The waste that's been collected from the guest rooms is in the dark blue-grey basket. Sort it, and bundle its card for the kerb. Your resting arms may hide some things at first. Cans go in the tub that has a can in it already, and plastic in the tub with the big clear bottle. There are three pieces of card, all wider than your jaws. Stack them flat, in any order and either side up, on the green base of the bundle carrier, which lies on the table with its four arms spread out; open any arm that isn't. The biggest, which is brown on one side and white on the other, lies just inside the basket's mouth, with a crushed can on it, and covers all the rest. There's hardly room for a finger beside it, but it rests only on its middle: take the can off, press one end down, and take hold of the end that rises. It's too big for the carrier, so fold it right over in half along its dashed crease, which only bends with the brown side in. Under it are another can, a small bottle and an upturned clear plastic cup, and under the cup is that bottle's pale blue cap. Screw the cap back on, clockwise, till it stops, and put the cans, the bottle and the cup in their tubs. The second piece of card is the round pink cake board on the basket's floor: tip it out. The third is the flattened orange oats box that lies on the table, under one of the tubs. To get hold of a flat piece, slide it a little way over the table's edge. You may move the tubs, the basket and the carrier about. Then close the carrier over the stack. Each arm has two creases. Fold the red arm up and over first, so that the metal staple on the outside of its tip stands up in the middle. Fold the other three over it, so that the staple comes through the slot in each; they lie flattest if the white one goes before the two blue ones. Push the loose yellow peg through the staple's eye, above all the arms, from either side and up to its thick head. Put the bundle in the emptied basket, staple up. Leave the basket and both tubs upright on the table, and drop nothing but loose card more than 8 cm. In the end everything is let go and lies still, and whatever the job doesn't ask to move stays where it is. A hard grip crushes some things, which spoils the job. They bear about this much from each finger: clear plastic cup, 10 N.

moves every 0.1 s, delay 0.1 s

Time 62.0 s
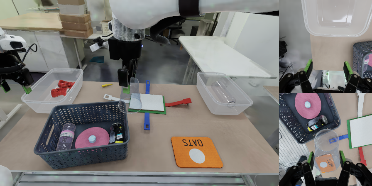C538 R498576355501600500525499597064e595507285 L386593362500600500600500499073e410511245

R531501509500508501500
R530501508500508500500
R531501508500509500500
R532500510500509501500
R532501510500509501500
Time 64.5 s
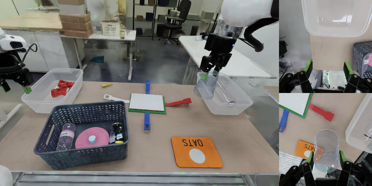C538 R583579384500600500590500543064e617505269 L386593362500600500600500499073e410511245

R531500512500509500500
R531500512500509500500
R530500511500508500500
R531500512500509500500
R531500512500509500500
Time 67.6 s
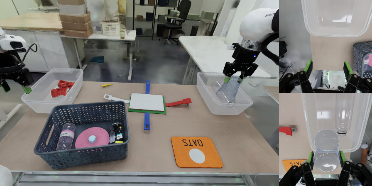C538 R622593398500600500600500504064e616505279 L386593362500600500600500499073e410511245

R499507502
R499507501500501500500
R499506501
R498507501
R498507501500501500500
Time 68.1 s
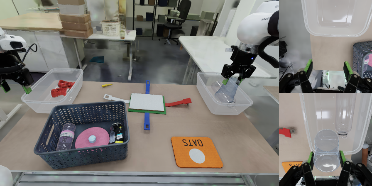C538 R622596398501600500600499503064e616505281 L386593362500600500600500499073e410511245

R499507501
R499507501
R499506501
R499507501
R499507501
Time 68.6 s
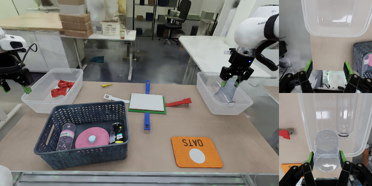C538 R622600399501600499600499502064e616505282 L386593362500600500600500499073e410511245

R499507500
R499507500
R500507500
R500507500
R500507501
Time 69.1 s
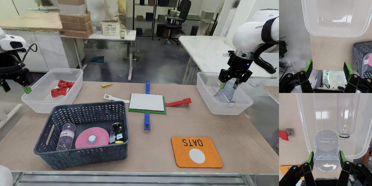C538 R622603399501600499600499502064e615505283 L386593362500600500600500499073e410511245

R499507500
R499507500
R499507500
R500507501
R500507501
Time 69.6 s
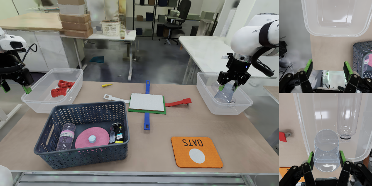C538 R622606399501600499600499502064e615505284 L386593362500600500600500499073e410511245

R500507501
R500507501
R500507500
R500507501
R500506501
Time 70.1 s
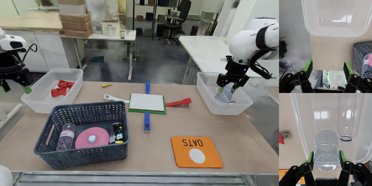C538 R622610399501600499600499502064e615505286 L386593362500600500600500499073e410511245

R501506502
R501507502
R501507502
R501507501
R501507501
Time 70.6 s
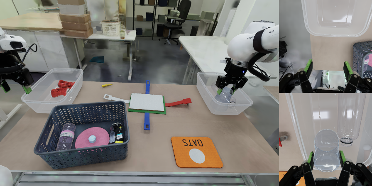C538 R623613400501600499600499502064e614506287 L386593362500600500600500499073e410511245

R501507501
R501506502
R501506502
R501507502
R501507501
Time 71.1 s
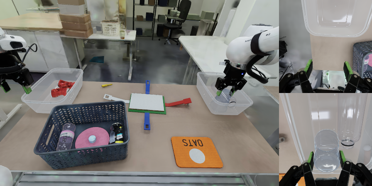C538 R623616400501600499600499502064e614506289 L386593362500600500600500499073e410511245

R501507501
R501507501
R500506501
R500507501
R500507500
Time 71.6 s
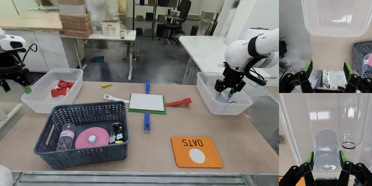C538 R624619401501600500600499502064e613506291 L386593362500600500600500499073e410511245

R500500500
hold
hold
hold
R500500500500500500512 L513499497500499499500
R500500500500500500512 L526499493500498497500
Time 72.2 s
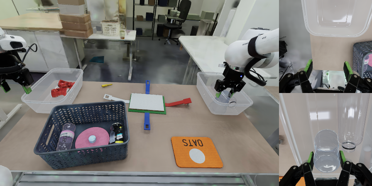C538 R624619401501600500600499502065e613506291 L386593362501600500600499499073e410511244

R500500500500500500510 L535499490501498497500
L533501490501498497500
R500485500 L533501491501498496500
R500470500 L533501492500498496500
R500474499 L519500495
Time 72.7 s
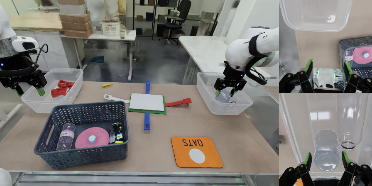C538 R624615401500600500600500502077e613506290 L404593357507600501600493502073e410514238

R500478498 L515500495500499499500
R500477500 L519500495500498498500
R499467500 L524500493501498498500
R500468498 L527501492501498497500
R500476499 L530501492501498496500
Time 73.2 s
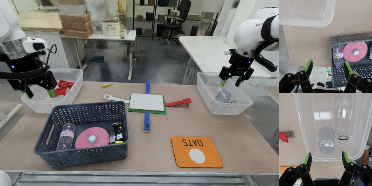C538 R624600401500600500600500502077e615505285 L415592354511599501599489505073e409516234

R500487501 L534501491500498496500
R499495500 L534500492500498497500
R500503499 L532500491500498497500
R500502500 L533500491501498496500
L533500491501498496500
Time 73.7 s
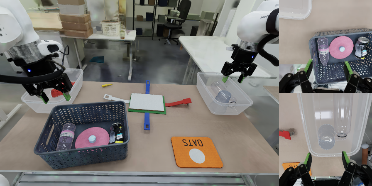C538 R624595401500600499600500502077e615505284 L432592350518598501598482508073e408518230

L533501491501497496500
L533501492501497497500
L533501492501498497500
L533501492500498496500
L533501492500497496500
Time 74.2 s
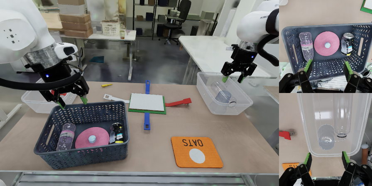C538 R624595401501600500600499502077e615505284 L450592345524597503596476511073e406520226

L533501492501497496500
L534501492501498497500
L532503492501498497500
L532506493501498496500
L530514495500498496500
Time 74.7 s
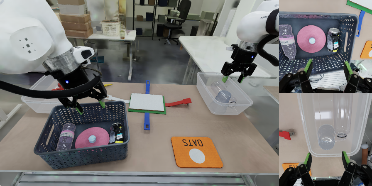C538 R624595401501600500600499502077e615505284 L467592340531595505594469514073e404521226

L527522496500498497500
L519529500
L514532501
L509531502
L507525502
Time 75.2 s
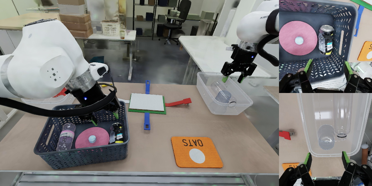C538 R624595401501600500600499502077e615505284 L478605338533594505593466516073e404518230

L505520502
L503511501
L503510501
L502510501
L502513501
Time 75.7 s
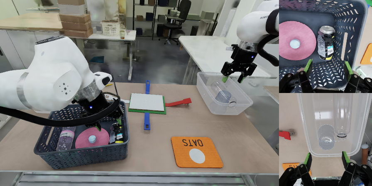C538 R624595401501600500600499502077e615505283 L480613339534594506593466516073e406515235

L502510501
L502507501
L502507500
L502509501
L502509501
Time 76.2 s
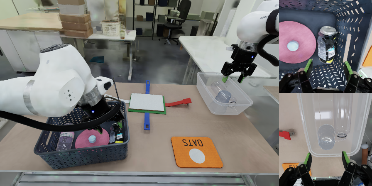C538 R624595401501600500600499502077e615505283 L481617339534594506593466516073e407514238

L502505501
Le504501499
Le503501497
hold
hold
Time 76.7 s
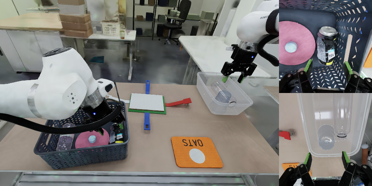C538 R624595401501600500600499502077e615505283 L481619339534594506593466516073e408513239

hold
L500510497
L501520495
L502518496
L503515499
L503513500
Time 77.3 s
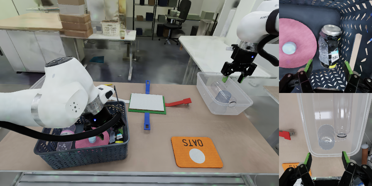C538 R624595401501600500600499502076e615505283 L481625337534594506593466516073e408512242

L503517500
L503512500
L502508500
L502507500
L502509501
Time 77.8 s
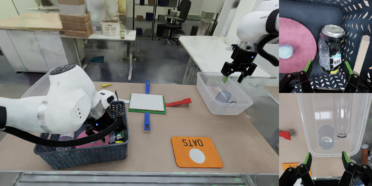C538 R624595401501600500600499502076e615505283 L482630337534594506593466516073e410510247

L502509501
L502508500
L502508500
L502506500
L501504499
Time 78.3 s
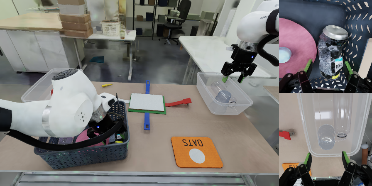C538 R624595401501600500600499502076e615505283 L483634337534594506593466516073e411509250

L501502500
hold
hold
hold
L500501500500500500460
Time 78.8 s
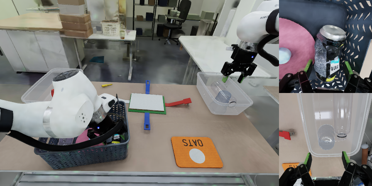C538 R624595401501600500600499502076e615505283 L483635337534594506593466516073e411509251

L500500500500500500460
L500500500500500500460
L500500500500500500460
L500500500500500500460
L500500500500500500460
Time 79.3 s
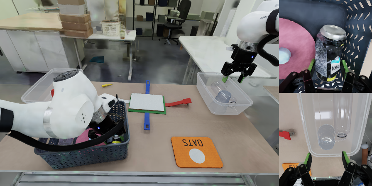C538 R624595401501600500600499502076e615505283 L483635337534594506593466516060e411509251

R488500497500494500492 L498486500500500500460
R475499493500488501492 L497473499
R471499491501488501494 L496461499
R477498492501490501500 L495463498
R482499494500490501500 L495467500
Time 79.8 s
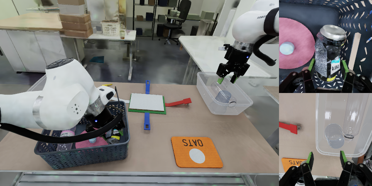C538 R614595399500600500599500517068e616505280 L482624337534594506592465516060e408513241

R478499494500490501500 L495466500
R477500493500490501500 L496464500
R478499493500490501500 L495465499
R478499494501490501500 L493466500
R477499494501490502500 L491466502499498501490
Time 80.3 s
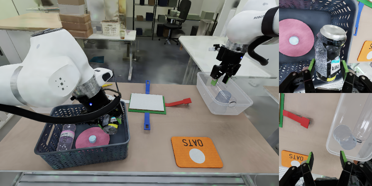C538 R603594395499600501593501536068e616505277 L481606337535594506592465516060e405517231

R477499493500490502500 L491467502499498502490
R475499492500488501500 L484474508498495503490
R469499491500486501500 L478479513497491503490
R465499489500485502500 L472489518496490503490
R468498490500485502500 L474495517496490504490
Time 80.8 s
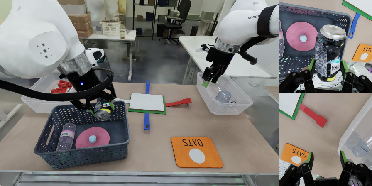C538 R589594391497600501582502557068e616505275 L474592342532595506591468526060e407519229

R469498491501485502500 L475501518496490504490
R466499491501485502500 L475500519497489504490
R466499490500486502500 L474499518497489504490
R468499491500486501500 L474500517496490504490
R468498491500485501500 L475500518496490504490
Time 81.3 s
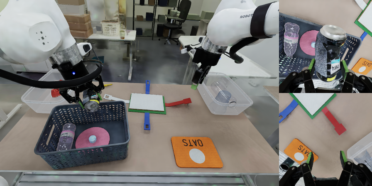C538 R571593386494600501563503578068e616505274 L461593351525597506586475545060e412516234

R467498491500485501500 L474500520496489504490
R467499492500485502500 L474499518496489504490
R466499492500485502500 L474499517496490504490
R466499492500485501500 L474500518496490504490
R466499492500485501500 L475500519496489504490
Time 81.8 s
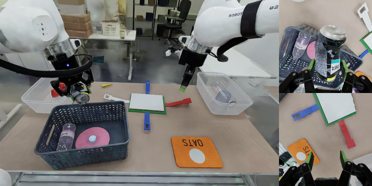C538 R554592381492600500538503593068e615505276 L448594361518598503576484563060e416513243

R467499492500485501500 L474500519496489504490
R468498492500485502500 L474499518496489504490
R467498492500485502500 L474499517496489504490
R466499492500485501500 L475499518496490504490
R466499492500486501500 L475500518496490504490
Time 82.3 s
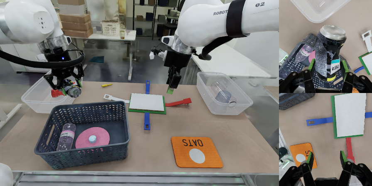C538 R537592376490599499509502600068e611505279 L434594371513599499562492578060e418509254

R465499491499486501500 L474500518496489504490
R467498491499485502500 L474500518496489504490
R467498492500484502500 L474499518496490504490
R467499491500484502500 L475499518496490504490
R466499491500485502500 L474499518496489504490
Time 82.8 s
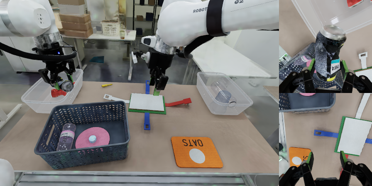C538 R519591370488599496480501598068e604505283 L422595381508600495546501589060e416507267

R466500491500485502500 L474499518496489504490
R466499491500484502500 L474499518496489504490
R466499490500484503500 L474499518496489504490
R466500490500484503500 L474499518496490504490
R467501490500483504500 L474499518496490504490
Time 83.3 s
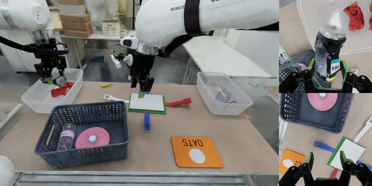C538 R501591365486599494452498588068e597507287 L409596390504599489527509596060e411507281

R466501489500483504500 L474499518496489504490
R467501489500483505500 L476503516496488504490
R467500489500482505500 L479507514495488504490
R467501489500482505500 L488514508496490504490
R466501488499483505500 L494517503497492503490
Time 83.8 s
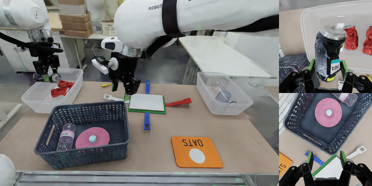C538 R484591358480598490426492567068e590509290 L398600399502598482507517598060e404509294

R466502488499482506500 L498510498499496502490
R467501488500482506500 L498501499
R468501488500482506500 L497496500
R466501487500482506500 L497496499
R467501489499482506500 L497498498
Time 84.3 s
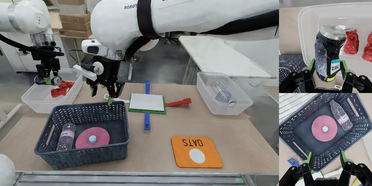C538 R467591351475595484409483538068e582512294 L397604399501598481502519598060e402510297

R467501489499482505500 L497498498
R468501488499482505500 L498498499
R467501488499482506500
R468503488499482506500
R468505489499483506500
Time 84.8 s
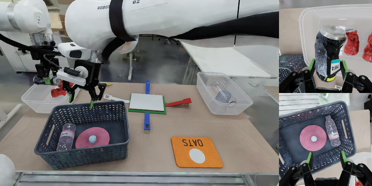C538 R450592345473593475404473505068e572519300 L397603399500598481501519598060e403510297

R470513490499485505500
R473519491499487504500
R480526495499492502500
R485528497500496502500
R490529499
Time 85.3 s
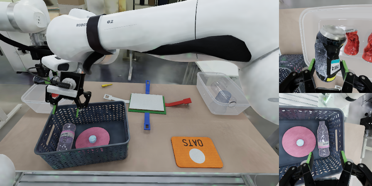C538 R437602340473591469407467484068e562528305 L397603399500598481501519598060e403510297

R493525499
R495520500
R497510500
R498509500
R498509500
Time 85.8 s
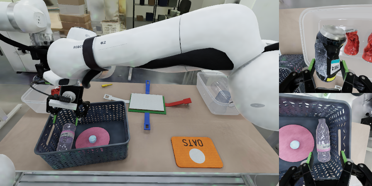C538 R435612339472591469408466483068e559531306 L397603399500598481501519598060e403510297

R497512500
R497510500
R497507500
R498507500e499505507
R498508500
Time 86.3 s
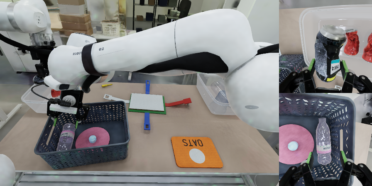C538 R434617339472591469408466483068e558532307 L397603399500598481501519598060e403510297

R498508501
R498504501
R498501500
hold
hold
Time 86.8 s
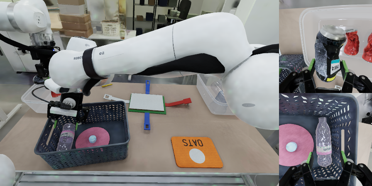C538 R433619339472591469408466483068e558533308 L397603399500598481501519598060e403510297

hold
hold
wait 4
L500511496500499500490
L500521491
L500531491
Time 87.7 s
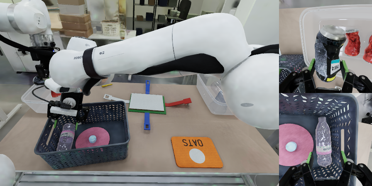C538 R433619339472591469408466483068e558534309 L397606398500598480500520598060e402510297

L500530493
L500529495
L500530495
L500529496
L500524497
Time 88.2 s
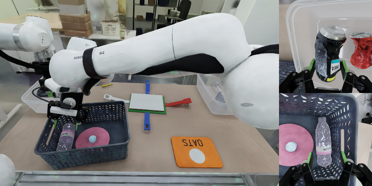C538 R433619339472591469408466483068e558534309 L397621394501598480500520598060e402510297

L500518498
L500510499
L500509499
L500510499
L500512499
